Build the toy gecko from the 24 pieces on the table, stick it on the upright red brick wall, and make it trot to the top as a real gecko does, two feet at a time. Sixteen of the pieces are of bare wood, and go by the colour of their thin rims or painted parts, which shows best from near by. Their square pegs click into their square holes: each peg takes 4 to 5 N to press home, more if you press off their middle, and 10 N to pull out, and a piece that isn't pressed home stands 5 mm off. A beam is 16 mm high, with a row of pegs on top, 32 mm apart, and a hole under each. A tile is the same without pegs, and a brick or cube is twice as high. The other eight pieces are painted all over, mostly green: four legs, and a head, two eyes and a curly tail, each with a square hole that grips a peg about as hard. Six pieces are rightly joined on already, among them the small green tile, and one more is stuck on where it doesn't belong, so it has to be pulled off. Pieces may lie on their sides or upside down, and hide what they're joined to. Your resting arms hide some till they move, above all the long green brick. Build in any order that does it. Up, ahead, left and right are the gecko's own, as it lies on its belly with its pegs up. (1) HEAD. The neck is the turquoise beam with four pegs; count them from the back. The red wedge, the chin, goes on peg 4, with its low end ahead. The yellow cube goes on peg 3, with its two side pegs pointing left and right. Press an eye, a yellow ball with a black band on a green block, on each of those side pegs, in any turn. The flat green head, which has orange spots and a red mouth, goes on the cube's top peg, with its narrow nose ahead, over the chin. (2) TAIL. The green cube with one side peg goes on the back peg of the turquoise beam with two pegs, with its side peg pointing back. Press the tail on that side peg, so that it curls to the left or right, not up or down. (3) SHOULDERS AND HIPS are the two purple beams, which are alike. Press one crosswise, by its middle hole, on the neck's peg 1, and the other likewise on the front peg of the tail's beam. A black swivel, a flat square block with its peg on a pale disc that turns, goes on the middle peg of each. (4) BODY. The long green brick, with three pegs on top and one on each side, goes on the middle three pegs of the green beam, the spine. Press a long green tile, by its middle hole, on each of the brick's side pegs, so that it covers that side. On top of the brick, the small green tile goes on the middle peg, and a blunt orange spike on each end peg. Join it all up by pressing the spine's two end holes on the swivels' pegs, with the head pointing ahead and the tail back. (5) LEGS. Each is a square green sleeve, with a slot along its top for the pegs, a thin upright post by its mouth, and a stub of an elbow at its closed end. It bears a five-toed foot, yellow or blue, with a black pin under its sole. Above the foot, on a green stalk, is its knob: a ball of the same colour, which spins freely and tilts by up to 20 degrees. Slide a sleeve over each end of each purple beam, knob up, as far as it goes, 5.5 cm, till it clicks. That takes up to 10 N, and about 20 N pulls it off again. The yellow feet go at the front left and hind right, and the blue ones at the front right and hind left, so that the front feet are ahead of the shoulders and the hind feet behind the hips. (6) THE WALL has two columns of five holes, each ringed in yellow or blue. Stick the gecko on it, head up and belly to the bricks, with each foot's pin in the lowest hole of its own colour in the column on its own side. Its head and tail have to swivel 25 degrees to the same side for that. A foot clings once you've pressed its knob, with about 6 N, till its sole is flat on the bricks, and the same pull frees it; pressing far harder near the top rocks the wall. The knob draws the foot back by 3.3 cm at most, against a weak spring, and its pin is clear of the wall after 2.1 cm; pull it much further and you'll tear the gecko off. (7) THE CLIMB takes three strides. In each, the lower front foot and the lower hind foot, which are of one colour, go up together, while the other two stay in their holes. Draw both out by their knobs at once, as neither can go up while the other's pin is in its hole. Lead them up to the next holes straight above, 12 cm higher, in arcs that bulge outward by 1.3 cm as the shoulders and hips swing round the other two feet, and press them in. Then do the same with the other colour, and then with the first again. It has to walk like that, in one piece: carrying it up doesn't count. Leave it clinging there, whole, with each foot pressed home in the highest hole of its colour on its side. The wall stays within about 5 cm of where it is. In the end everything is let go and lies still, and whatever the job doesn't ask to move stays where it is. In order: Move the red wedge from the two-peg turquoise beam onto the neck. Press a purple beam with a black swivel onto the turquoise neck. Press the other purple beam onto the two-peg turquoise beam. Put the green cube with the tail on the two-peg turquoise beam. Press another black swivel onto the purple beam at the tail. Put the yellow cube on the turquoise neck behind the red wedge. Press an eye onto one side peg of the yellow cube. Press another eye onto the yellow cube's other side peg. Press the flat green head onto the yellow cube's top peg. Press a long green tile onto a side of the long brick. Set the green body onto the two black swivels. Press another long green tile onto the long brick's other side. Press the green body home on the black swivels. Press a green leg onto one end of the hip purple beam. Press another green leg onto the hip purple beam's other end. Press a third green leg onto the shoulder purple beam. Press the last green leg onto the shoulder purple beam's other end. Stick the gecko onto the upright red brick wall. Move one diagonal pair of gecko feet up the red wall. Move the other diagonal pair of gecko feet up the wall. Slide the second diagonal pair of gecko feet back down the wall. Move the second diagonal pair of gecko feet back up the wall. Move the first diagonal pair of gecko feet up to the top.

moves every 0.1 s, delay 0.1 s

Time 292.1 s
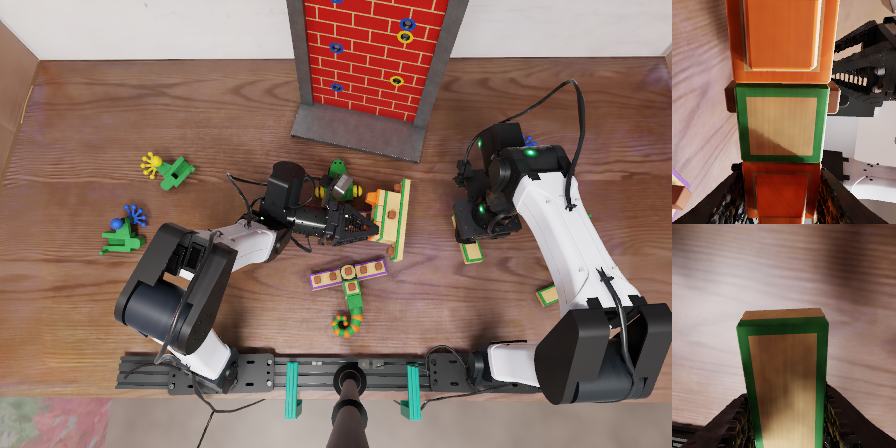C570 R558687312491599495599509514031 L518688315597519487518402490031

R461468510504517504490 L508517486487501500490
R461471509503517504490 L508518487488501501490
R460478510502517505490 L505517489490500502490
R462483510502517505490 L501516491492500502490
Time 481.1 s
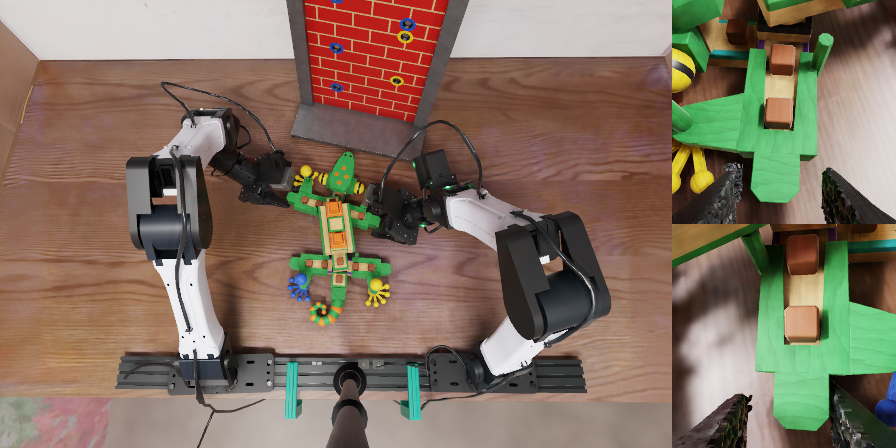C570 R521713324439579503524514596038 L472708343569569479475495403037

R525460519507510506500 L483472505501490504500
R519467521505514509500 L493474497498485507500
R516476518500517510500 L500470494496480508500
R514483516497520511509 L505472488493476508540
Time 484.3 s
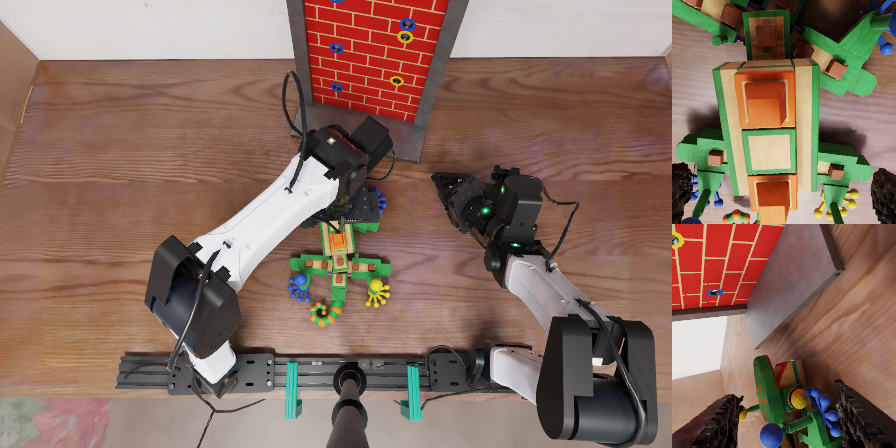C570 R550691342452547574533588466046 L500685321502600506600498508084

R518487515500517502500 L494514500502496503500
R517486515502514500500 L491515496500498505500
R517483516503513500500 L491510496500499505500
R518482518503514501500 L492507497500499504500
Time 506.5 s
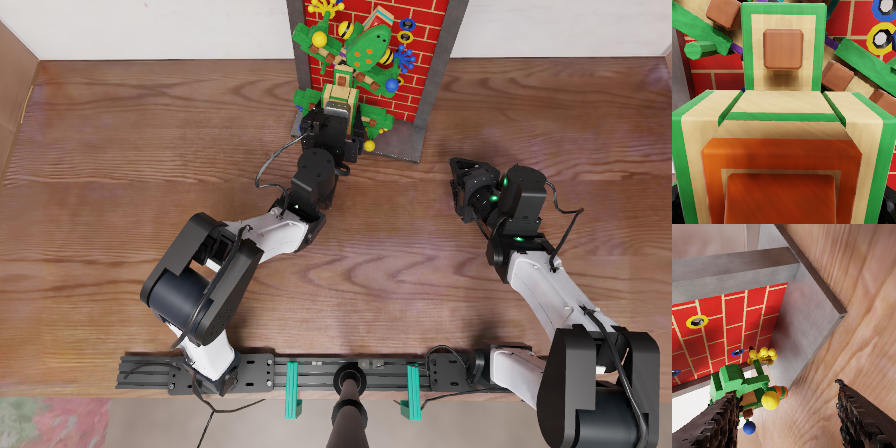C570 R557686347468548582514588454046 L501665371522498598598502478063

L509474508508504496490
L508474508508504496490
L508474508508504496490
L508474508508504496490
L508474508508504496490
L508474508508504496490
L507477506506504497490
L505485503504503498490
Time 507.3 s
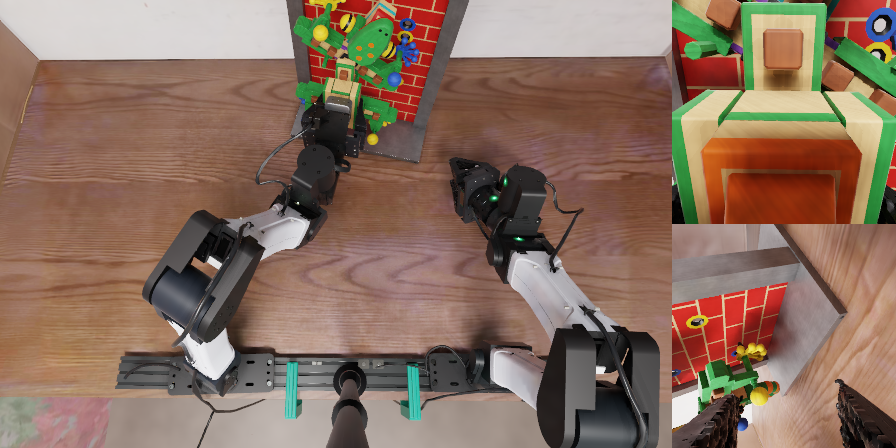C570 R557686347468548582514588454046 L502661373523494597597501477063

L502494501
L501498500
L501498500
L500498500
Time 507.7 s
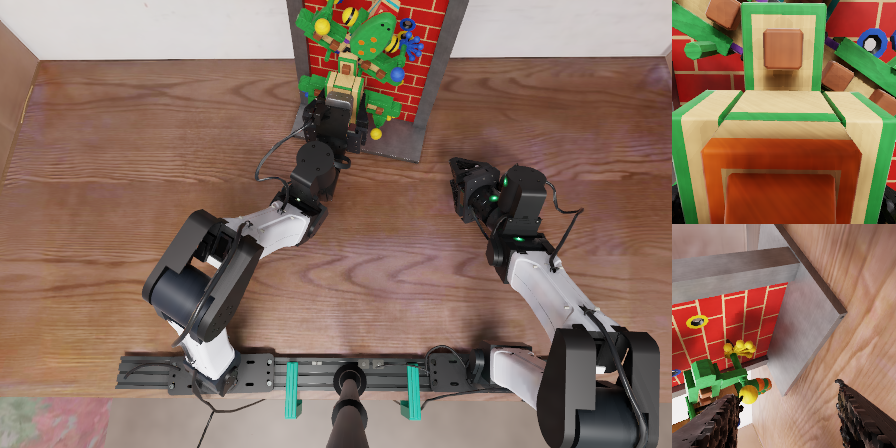C570 R557686347468548582514588454046 L503659373525491596597500475063

L500498500
L500498501
L500498500
L500498500
hold
L500498500
L500498501
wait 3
R509490499 L501500503500500499490
R517480497 L502502505499500498490
R517466499504500500500 L503504507499500497490
R511456501509499500500 L504505507498500496490
R490470504511499500500 L504506507498500496490
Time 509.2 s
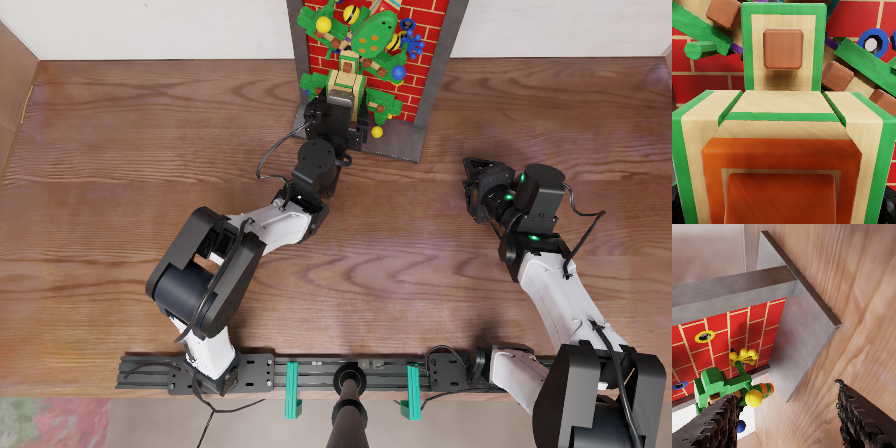C570 R563682346471550582512587452046 L504659375525491596597500475063

R472486506511500501500 L503505507497500495490
R462504507508501502500 L503505508497500495490
R462523502502504504500 L503505508497500495490
R467531504500506504500 L502504506498500496490
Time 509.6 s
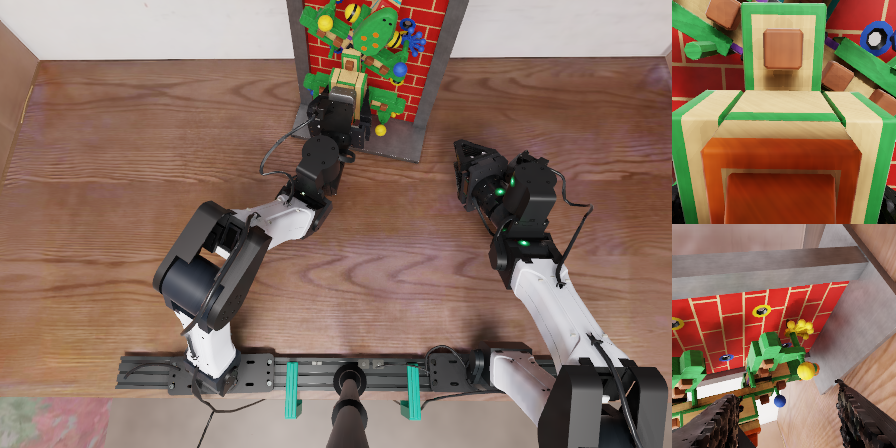C570 R551672349468532589513595471046 L505661377525492596597497475063

R470534505498508503500 L500504503498500497490
R472534507498508503500 L500502501498500497490
R472532508499508502500
R473533509499508502500
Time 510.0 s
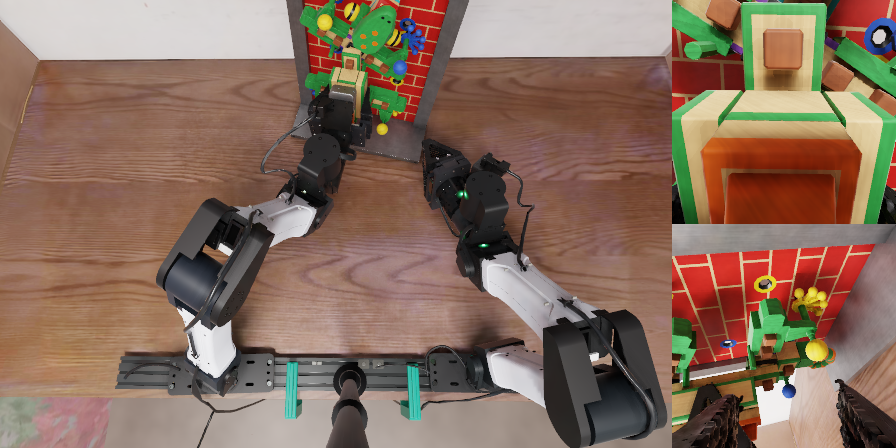C570 R539677353469525592508597476046 L505661378525492597597495475063

R475533510499508501500
R486527506498507501500
R489519510500506501500
R488510513503505501500
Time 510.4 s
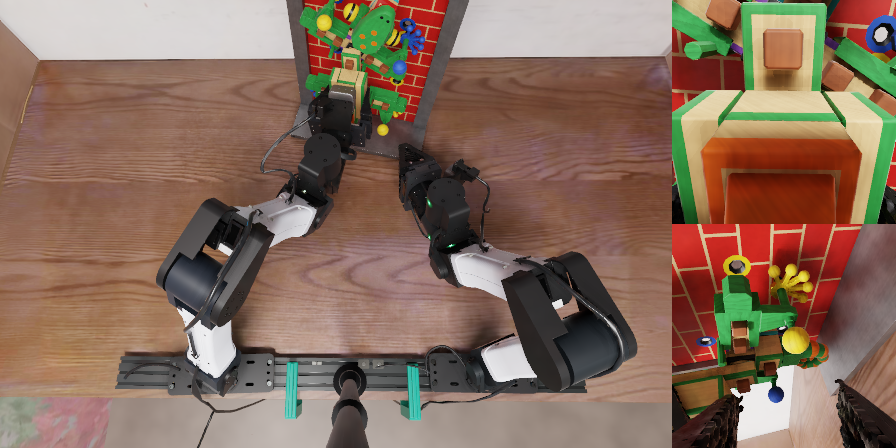C570 R532684356473523593506597477046 L506662378525493597597494475063

R484512514502503501500
R486511511
R490508510501502501500
R492505510
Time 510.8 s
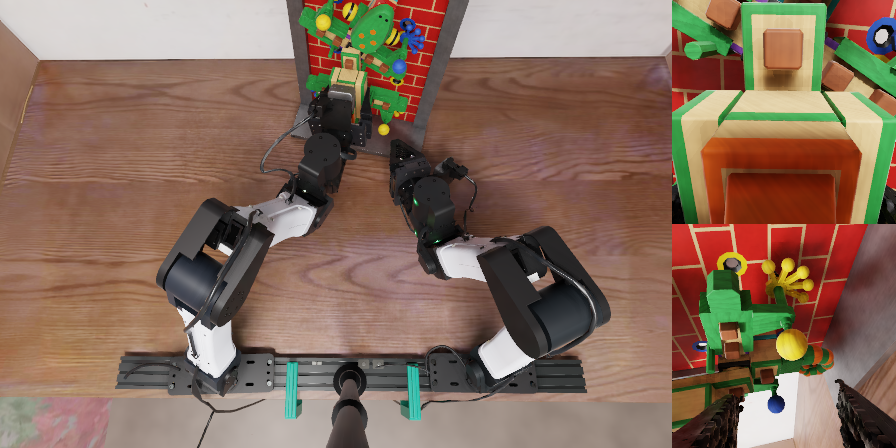C570 R528686360475521594505598480046 L506662378525493597596493475063

R493506510
R492506509
R492506508
R492506508
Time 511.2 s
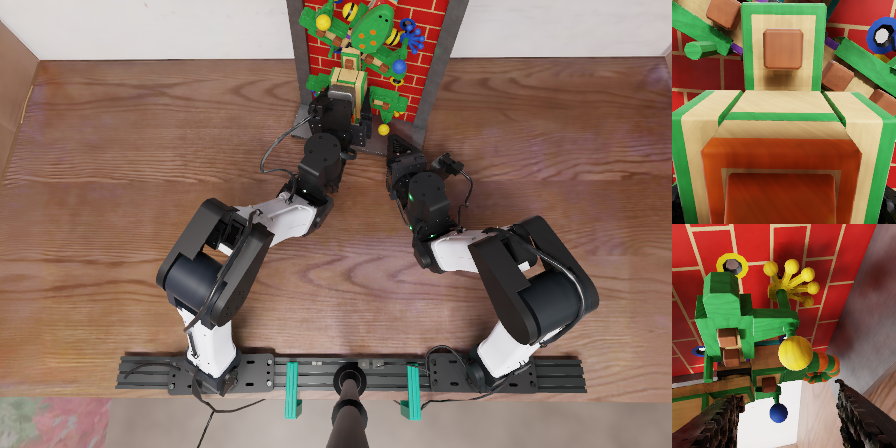C570 R527687363476520595504598481046 L506662378525493597596493475063

R493506507
R494505505
R495505502
R495506501
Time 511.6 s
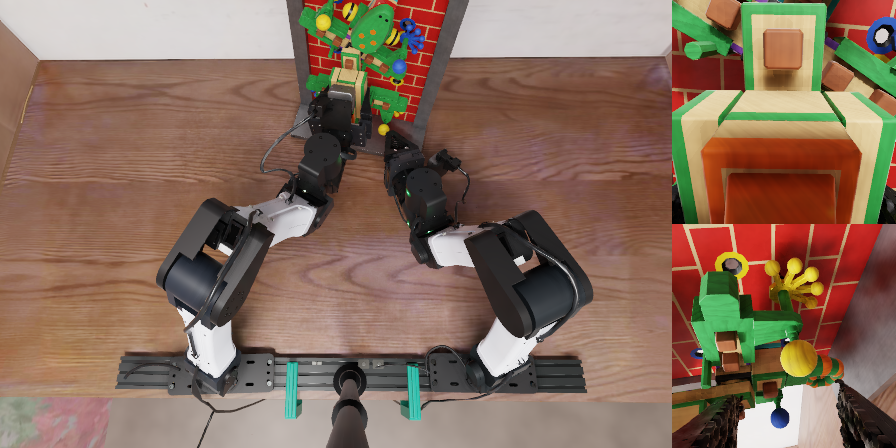C570 R526687365476520595504598481046 L506662378525493597596493475063

R496506501
R496506501
R495506501
R496506501
R496506501
R496505501
R496505501
R496505501
R495505501
R496505501
R496504500
R496502500
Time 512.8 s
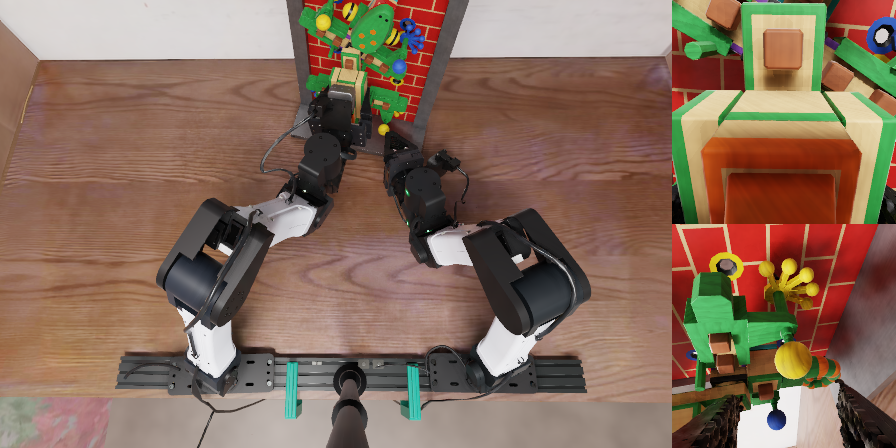C570 R526688365476520595504598480046 L506662378525493597596493475063

R496502500
R496502500
R496502500
R496502500
R497503500
R498502500
hold
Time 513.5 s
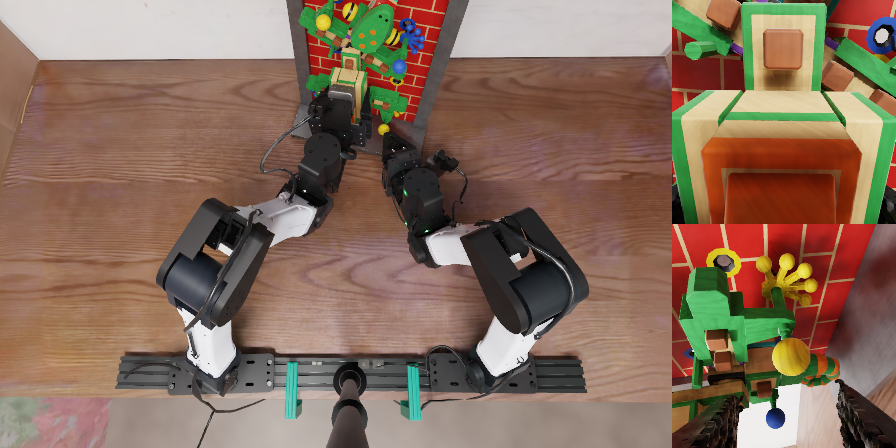C570 R525688365476520595504598480046 L506662378525493597596493475063

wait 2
L500500503
L499500505501499500490
R500502508 L500500508
R501502516501501500500 L500503510
R500504521 L500507512
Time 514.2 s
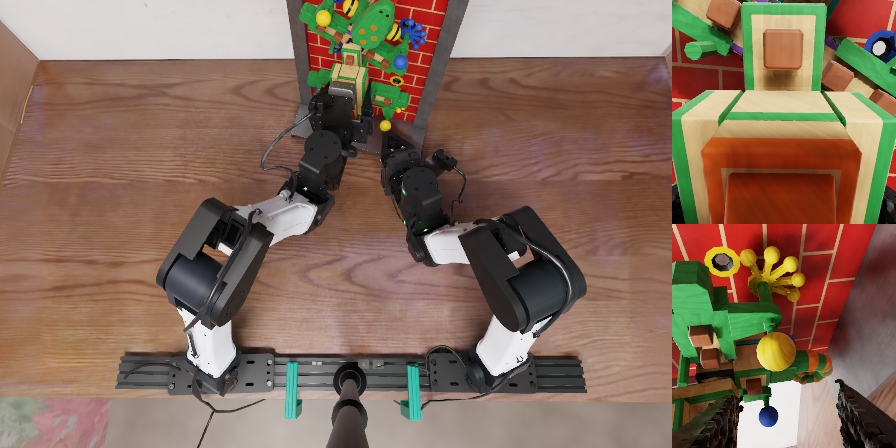C570 R524689367476520595504598480046 L506659379525491596596492474063

R500504521 L500512513499499501490
R502503515 L499514511
R504503513 L498514510
R504504512 L498513509
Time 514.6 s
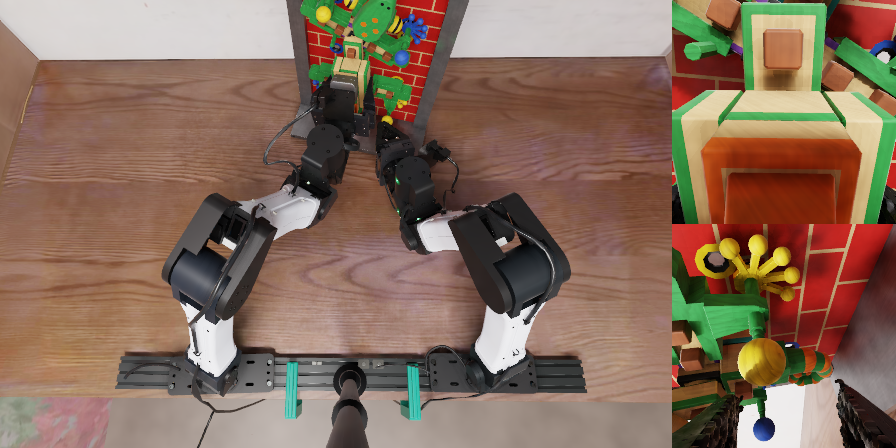C570 R523689372476519595503598482046 L507658381524490596596492475063

R503504512 L499512509
R503505510 L499512509499500502490
R503505507 L498512508
R504506507 L498513508
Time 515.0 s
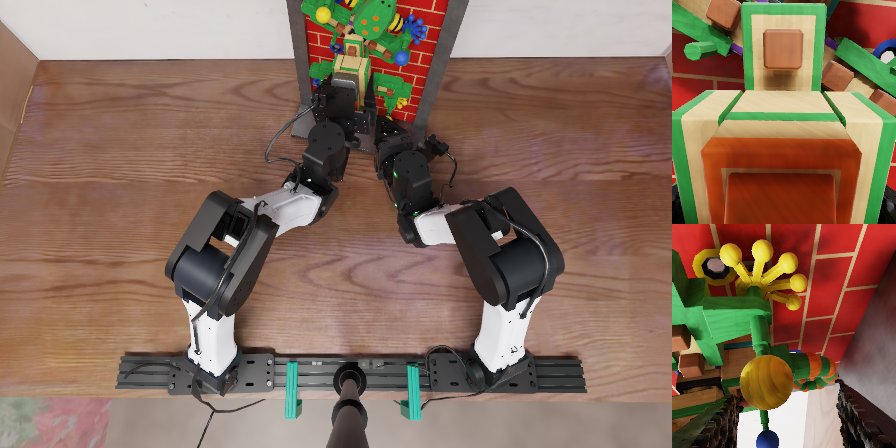C570 R522689375477518596503598482046 L507659383524490597597492475063

R504506508 L499512508
R503505509 L499512509
R504505507 L499512507
R504504504 L499512506
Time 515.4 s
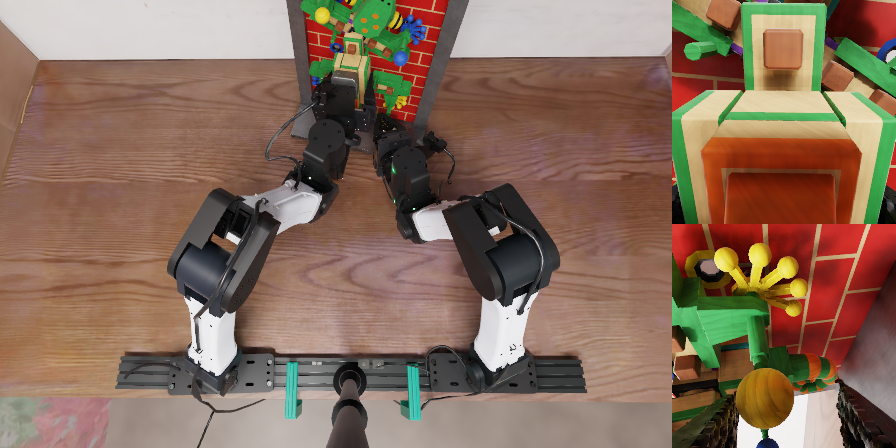C570 R522690378477518596503598482046 L507659384524489597597492475063

R505504502 L499512505
R505504502 L499512505
R505504502 L499512505
R505504502 L499512505
R505504502 L499511503
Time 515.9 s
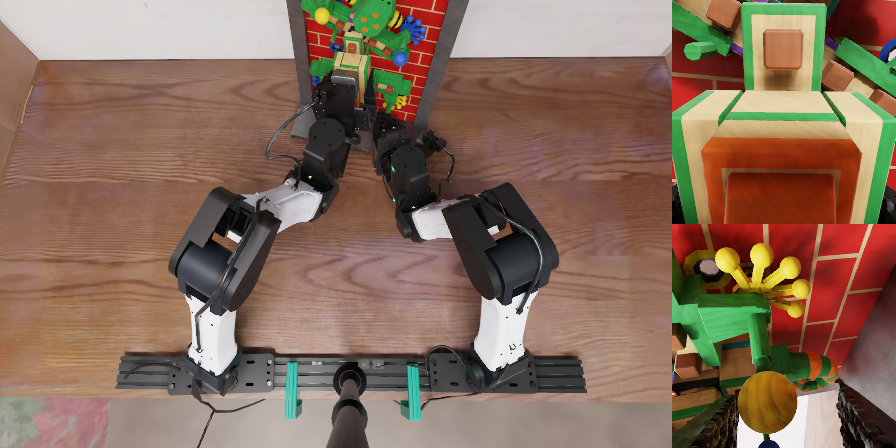C570 R521690378477518596503598482046 L507659385524490597597492475063

R505504502 L499509502
R504503501 L500508502
R502503501 L500508502
R502503501 L500508502
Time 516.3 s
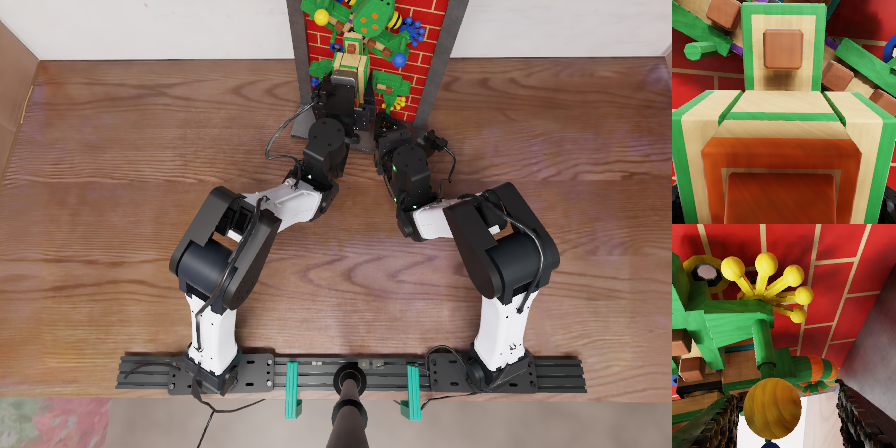C570 R522690378477519595503598482046 L507660385524490597597492476063

R503503501 L500508502
R503502500 L500508502
R503502500 L500507502
R503502500 L500505501
R503503500
R503503500
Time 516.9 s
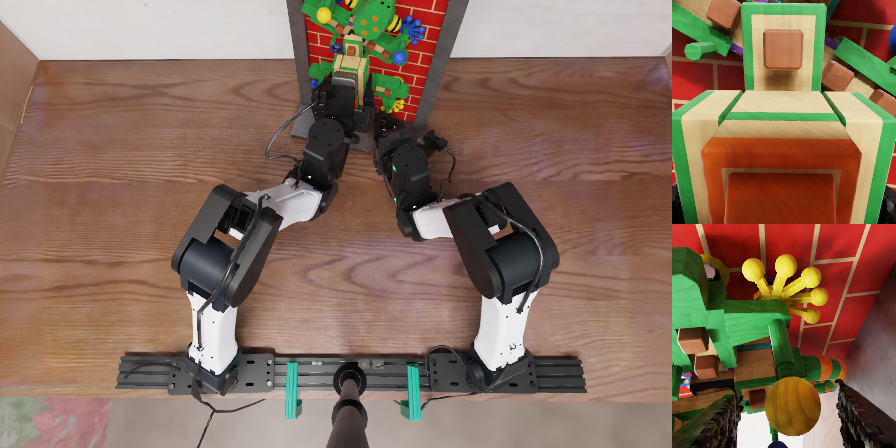C570 R522691378477519595503598481046 L507662386524491597597493475063

R503502500
R502502500
R502502500
R502502500499499498468
R502502500499499498468
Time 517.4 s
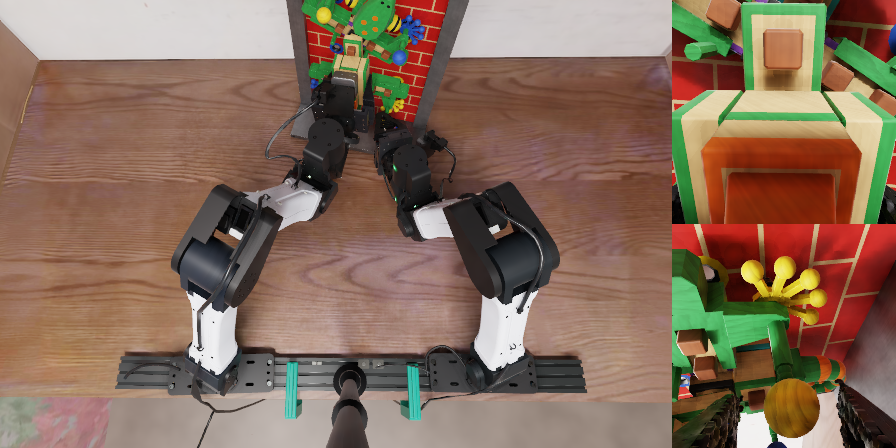C570 R522691378476519595503598481030 L507662386524491597597493475063

R502501500500499499485
R502500501500500499492
R502500501500500499492
R502500501500500499492
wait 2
R501496499
R500493496 L500500499501500501490
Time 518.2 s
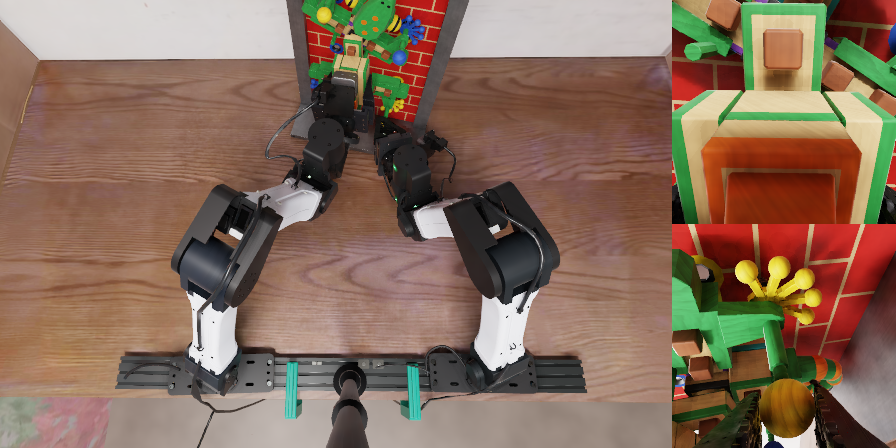C570 R522692378476520595504598480024 L507662386524491597597493475063

R501486496 L499500500501500502490
R503480496 L499500500501499503490
R504480497
R504478498503500500490 L498500500501500503490
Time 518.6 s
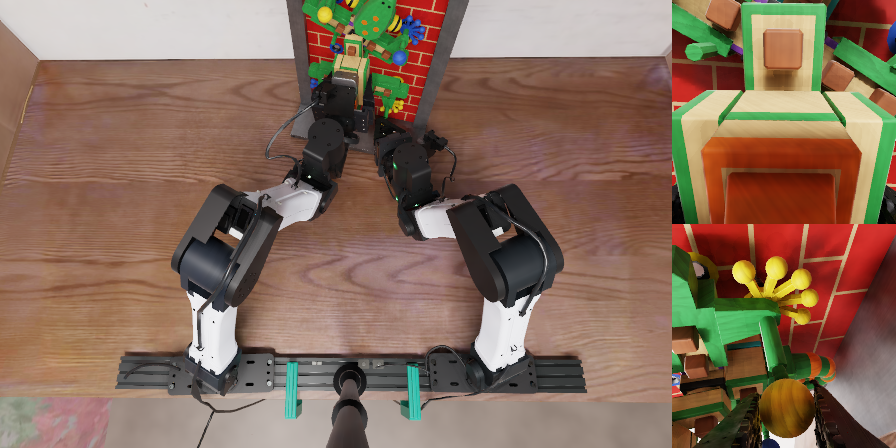C570 R522691378475523594505597478024 L507662386524491597597495475063

R504478498503500500490
R503476498503500501490 L499500499501500502490
R503476498504500501490 L499500499
R502476498504500501490 L499501499501500502490
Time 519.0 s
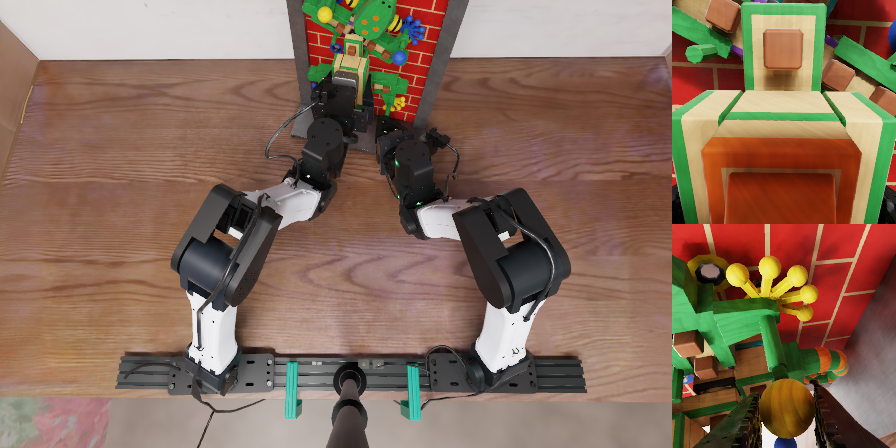C570 R523689377476523594505597477023 L506662386524491597597497475063

R502475498503500501490
R501475498503500501490 L499501499501500502490
R501476500504500501490
R501478500505500501490
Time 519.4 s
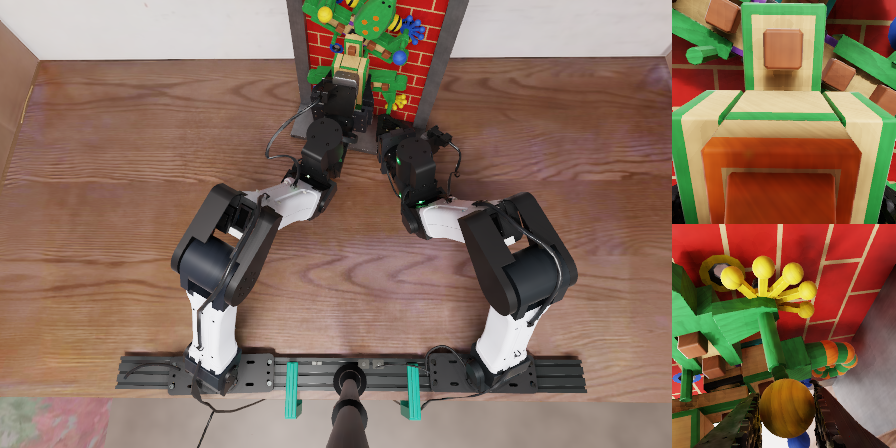C570 R523687377476524594505597477023 L506662386524491597597499475063

R501481500504500501490
R501481500504500501490
R501481500504500501490
R501481500504500501490
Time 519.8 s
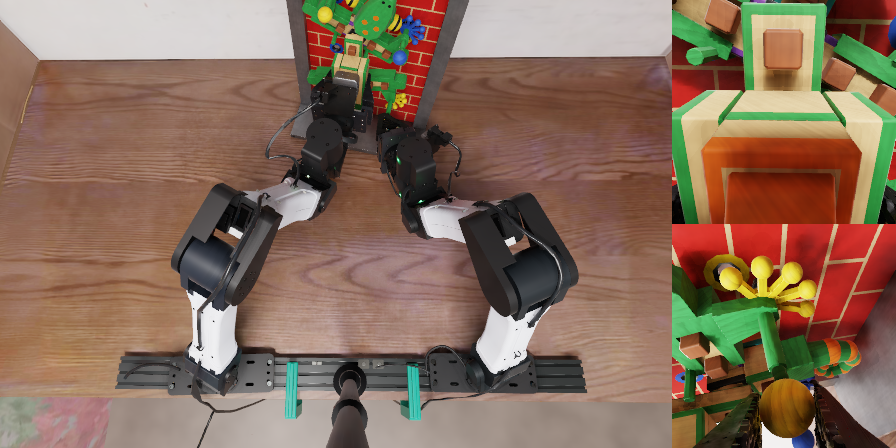C570 R523687377476524594505597477023 L506662386524490596597499475063

R501481500504500501490
R501484500504500501490
R500490500
R499496500
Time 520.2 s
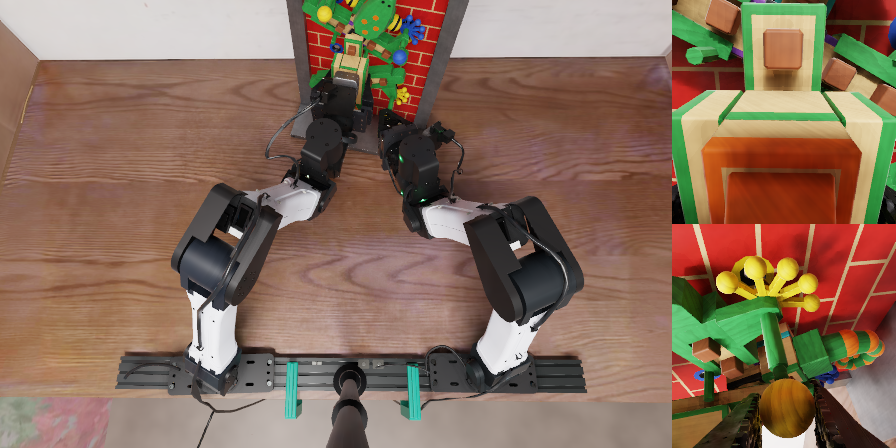C570 R523683377476521595505598479023 L506662386524490596597500475063

R499498500
R499497500
R499498500
R499498500
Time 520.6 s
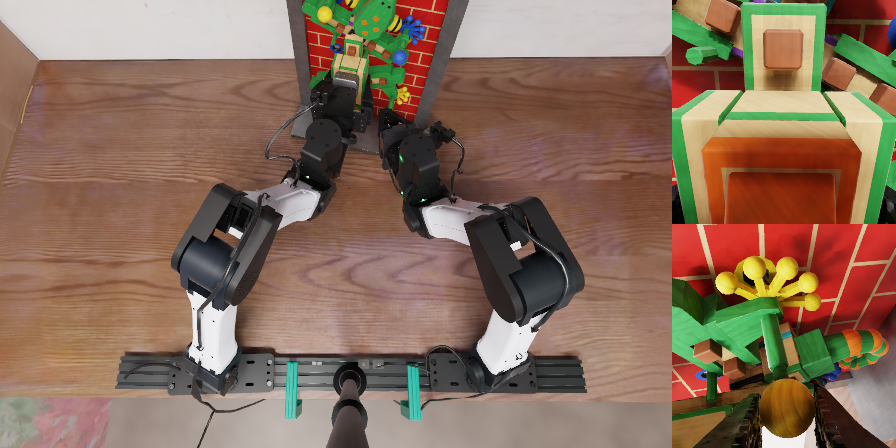C570 R523682377476521595505598480023 L506662386525490596597500475063

R499498500
R499498500
R499498500
R499498500
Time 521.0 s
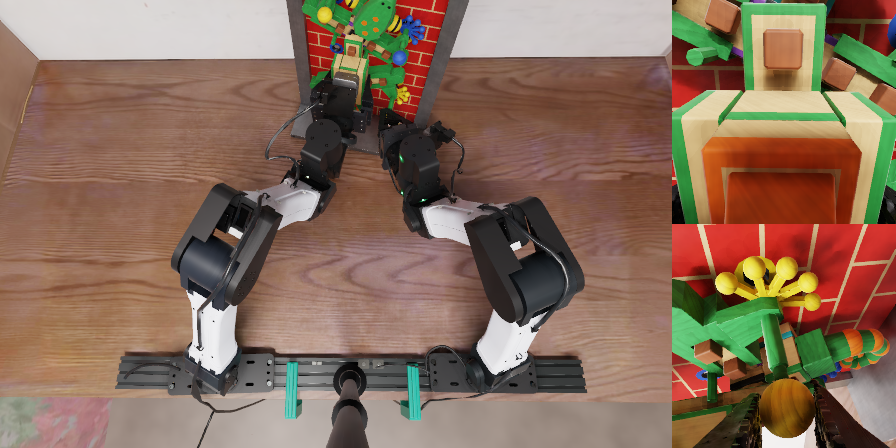C570 R523682377476521595505598480023 L506662386525490596597500475063

hold
hold
hold
R500498503
R502498506
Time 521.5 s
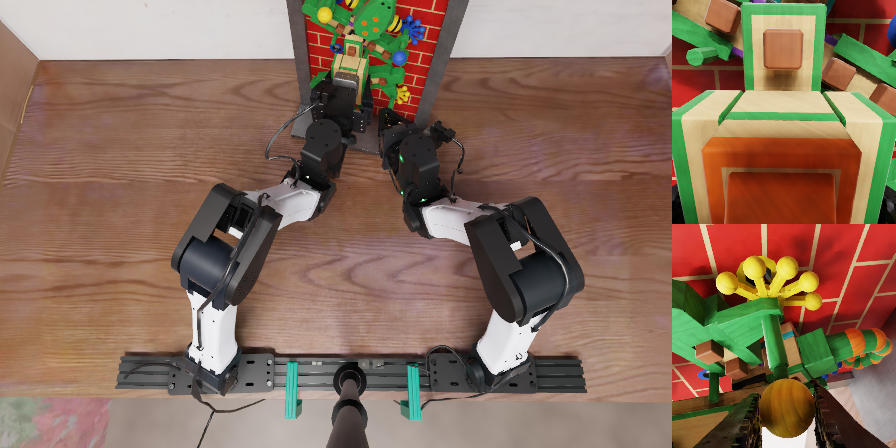C570 R523682377476520595505598480023 L506662386525490596597500475063

R502498510
R502500511
R507498514501503500490
R513496517502505500490
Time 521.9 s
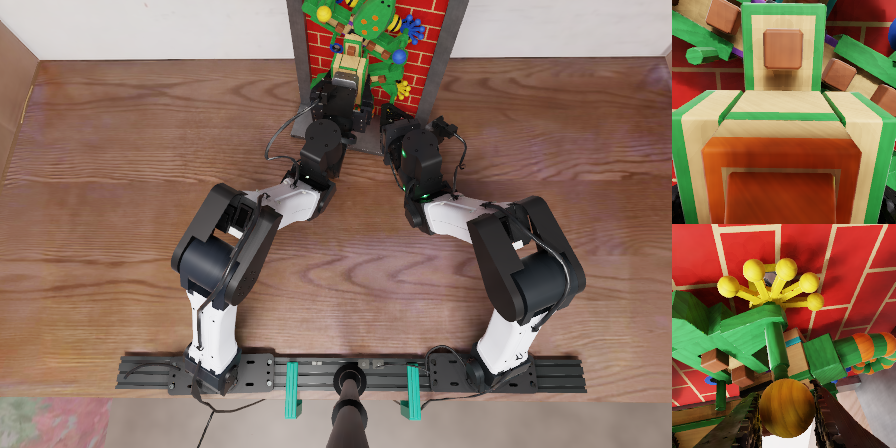C570 R524681379475520595504598481023 L506662386524490596597500475063

R518493520504507500490
R523489522505509500490
R525486521506511501490
R528483521507513501490
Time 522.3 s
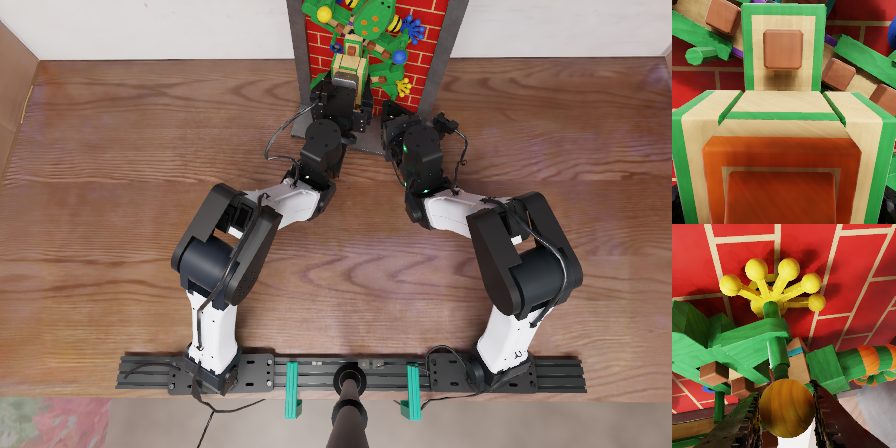C570 R525681382476520595504598481023 L506662386525490596597499475063

R526483517507512501490
R525483515506511501490
R519487512505509500490
R514491510504507500490
R511493508503506500490
R509494507502505500490
R507496506502504500490
R505497505501503500490
R502499504500502500490
R500500503500501500490
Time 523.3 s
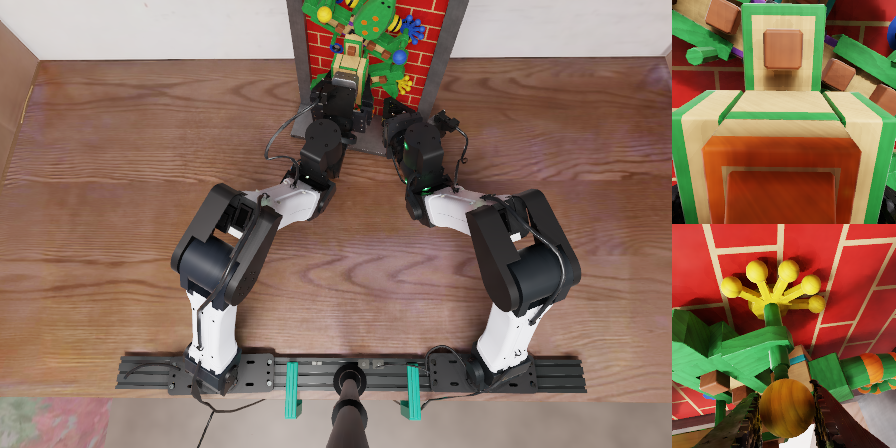C570 R526681383476520595504598481023 L506662386525490596597499475063

R498501502500500500490
R497502501
R497502501
R498501501
R498502501
R498502501
R498502501
R498502501
R498502501
R499502502
R500501502
R500501502
R499502502
R499502502
R500502502
R500501502500500500528
R500501502500500500528
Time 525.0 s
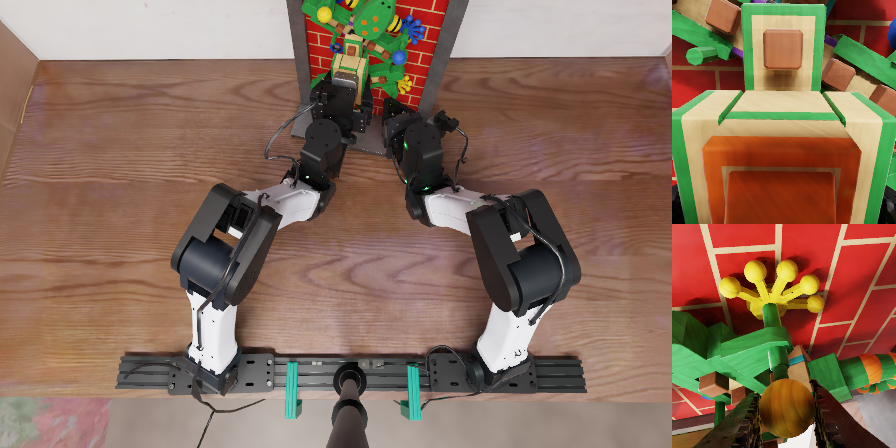C570 R526681383476520595504598481028 L506662386525490596597499475063

R499502501499500500517
R499507499
R500507499
R500507499
R503503485
R506500471499501499500
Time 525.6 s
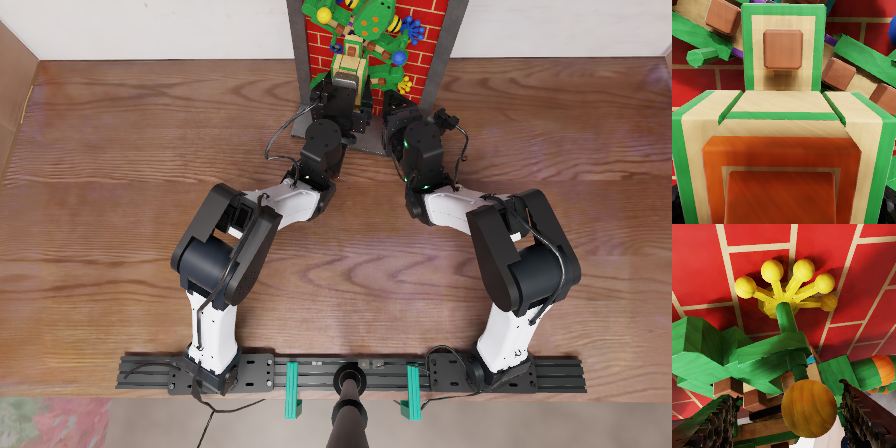C570 R525680383476518595504598482050 L506662386525490596597500475063

R508500469
R507488469500503497500
R504478469501504495500
R503465472503505493500
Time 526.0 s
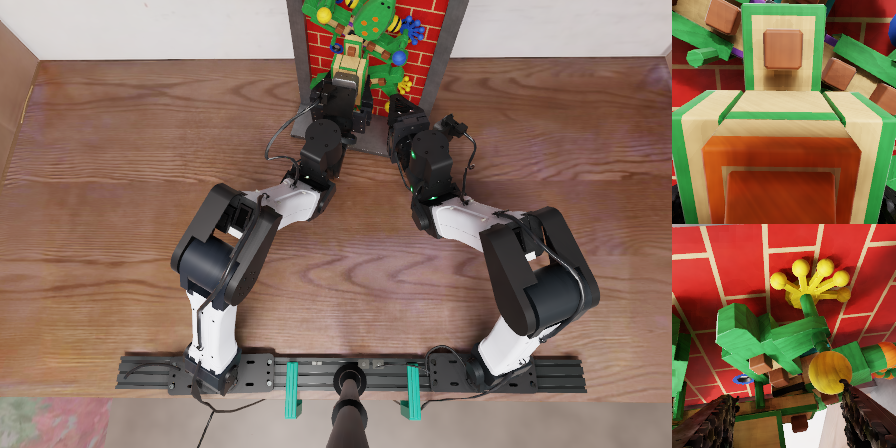C570 R527673376477515596504599485050 L506662386525490596597500475063

R503459478504506492500
R504461486504507492500
R502457493505507492500
R500453504506507492500
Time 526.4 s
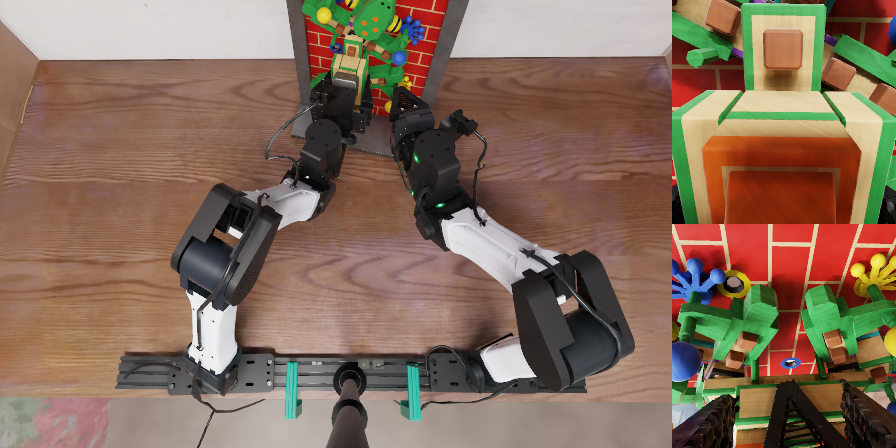C570 R528658370482511598509599491050 L506662386525490596597500475063

R498453511507507492500
R498472516505505494500
R498492516501503495500
R497512516497502496500
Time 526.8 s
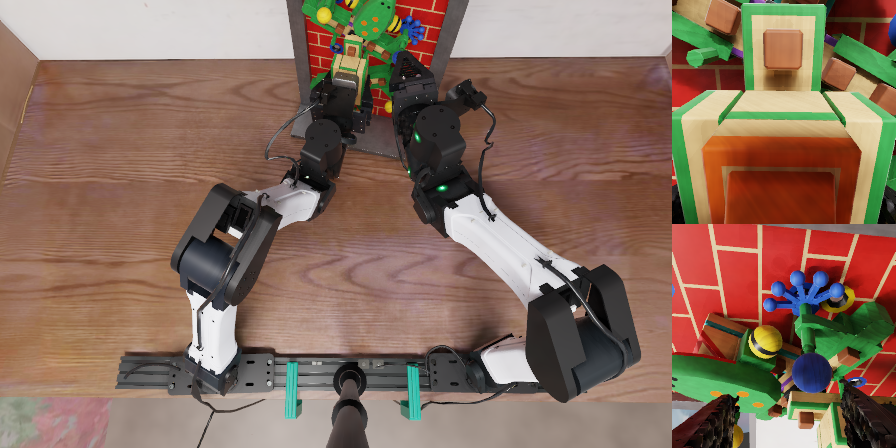C570 R527639373488500599513599501050 L506662386525490596597500475063

R498520516495502496500
R498519512495501497500
R499516511496501497500
R499516511496501498500
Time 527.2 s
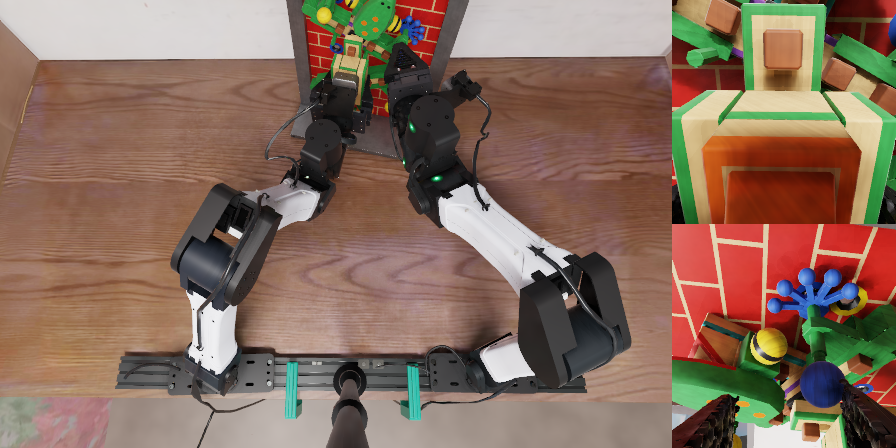C570 R526640376488501599515599501050 L506662386525490596597500475063

R499517513496501498500
R500515514496501498500
R501513512497501498500
R502512509497501498500
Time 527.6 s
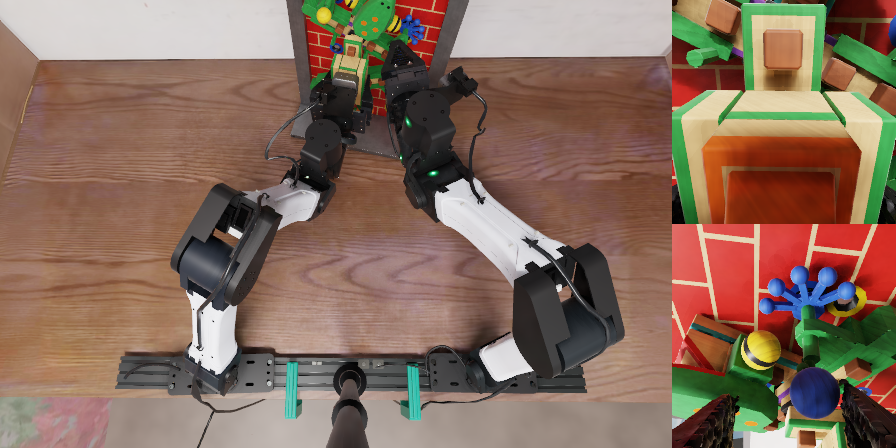C570 R525641379488502599516599500050 L506662386525490596597500475063

R501512507497501498500
R501512506497500499500
R501512505497500499500
R501512505497500499500
R501512505497501499500
R501512505497501499500
R501512505497500499500
R501512505497500499500
R501512505497500499500
R501512505497500499500
R501512505497501499500
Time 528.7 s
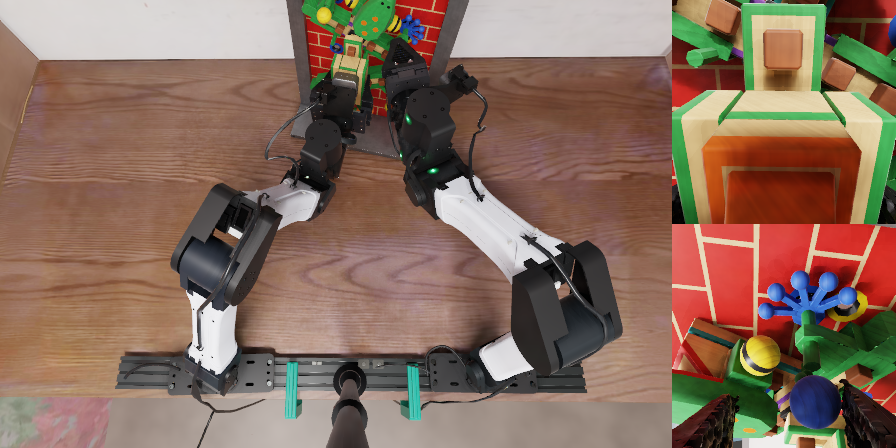C570 R525641380489502599516599500050 L506662386525490596597500475063

R500511504497500499500
R499511503497500499500
R499511503497500499500
R499511503497500499500
R499511503497500499500
R499511503
R499511503497500499500
R499510502
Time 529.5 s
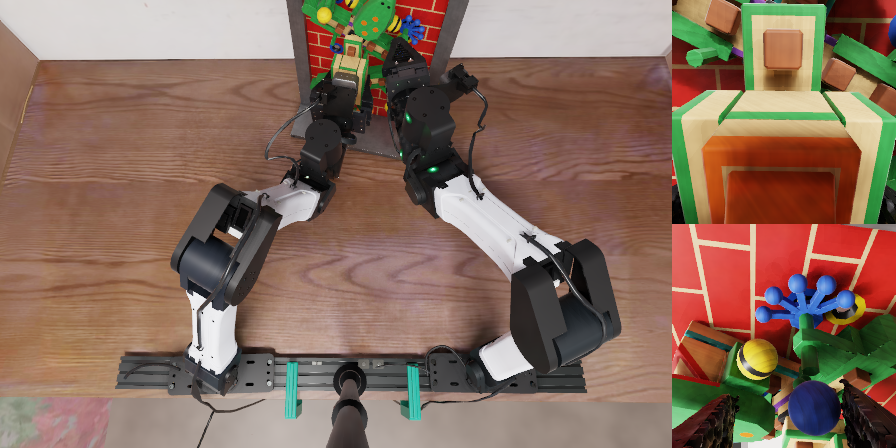C570 R525642380489503599517599499050 L506662386525490596597500475063

R500507502
R500503501
hold
hold
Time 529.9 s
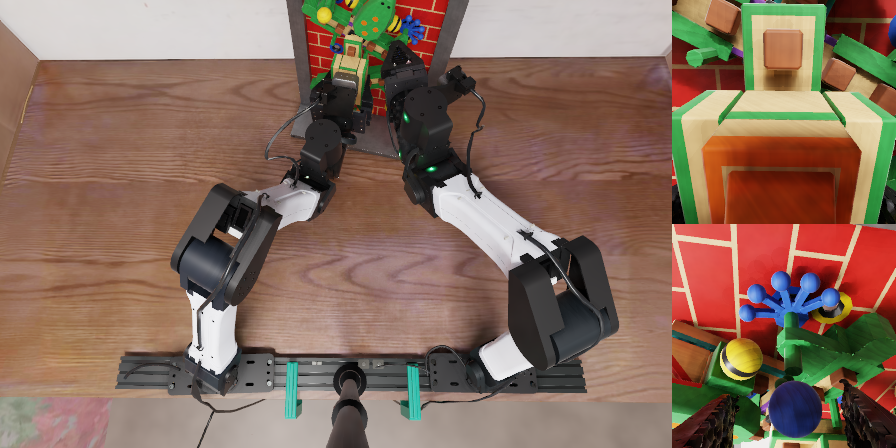C570 R525644381489504599517598498050 L506662386525490596597500475063

hold
R501503502
R501504503
R501503502500500500464
R500500501501500500464
R500498500501500501483
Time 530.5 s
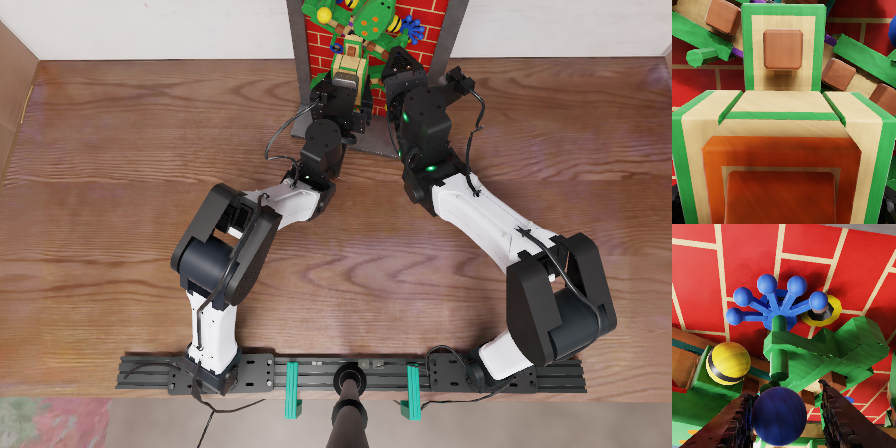C570 R526645381489505599517598497028 L506662386525490596597500475063

R500501500500500500491
R500501500500500500491
R500501500500500500491
R506501504500502500490
R512501508501504500490
R517501511501506500490
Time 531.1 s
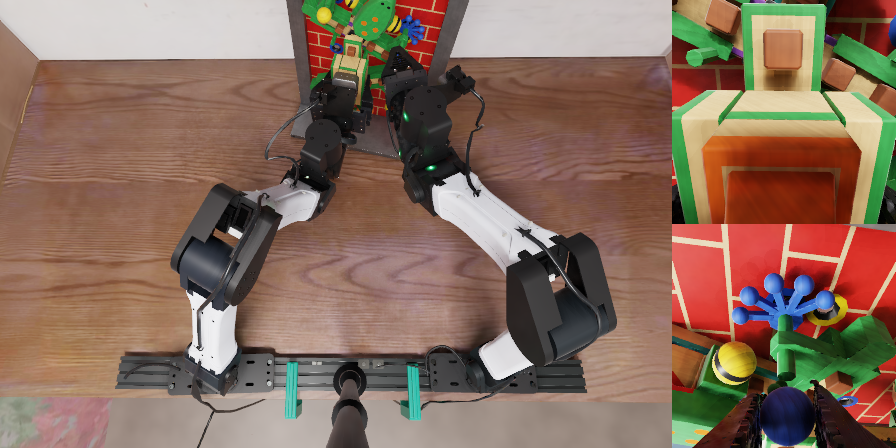C570 R525644382489505599517598497024 L506662386524490596597500475063

R522501514501507500490
R523501511500508500490
R525502509500510500490
R525502509500510500490
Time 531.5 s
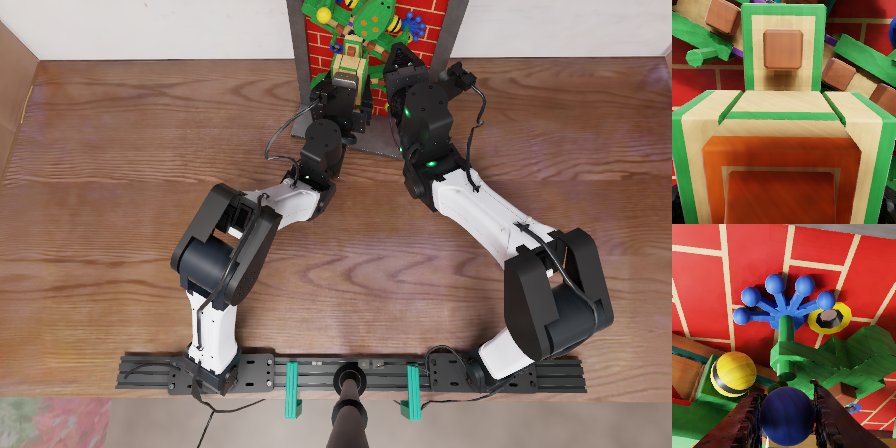C570 R526644383489504599517599498024 L506662386525490596597500475063

R525502509500510500490
R519502507500507500490
R515502506500506500490
R512502505500504500490
R510502505500504500490
R508502504500503500490
R505502502500502500490
R502502502500501500490
R499502501499500500490
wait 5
L500500500500500500520
L500499500500500500520
L500502500499500501513
L501514502496500502500
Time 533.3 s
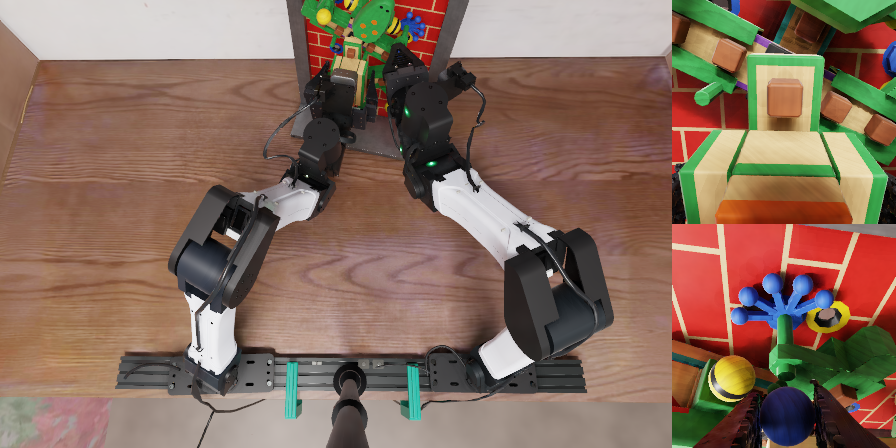C570 R526644383489504599517598498024 L506657385524486596597498475081

L501523503495500503500
L501525503494500504500
L499527492494500504500
L497528482494500504500
